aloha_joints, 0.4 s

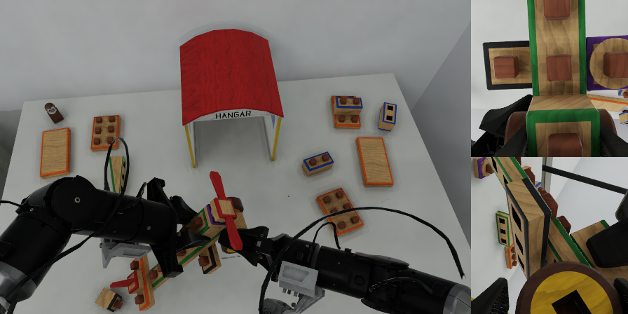R joints 44 73 -27 -37 -30 -76, 209 15 208, 44 85 -28, -8 35 93, 62. L joints -23 76 -57 -39 60 -107, 228 72 224, 7 -64 -76, 98 17 -6, 31. Camera 31 36 772, 50 -6 -86, -11 -99 0
[-0.402, 1.324, -1.002, -0.676, 1.039, -1.862, 0.33, 0.774, 1.276, -0.476, -0.637, -0.525, -1.321, 0.66]

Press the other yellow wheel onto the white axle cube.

[-0.423, 1.331, -1.020, -0.609, 1.024, -1.830, 0.00, 0.755, 1.241, -0.454, -0.690, -0.533, -1.273, 0.67]
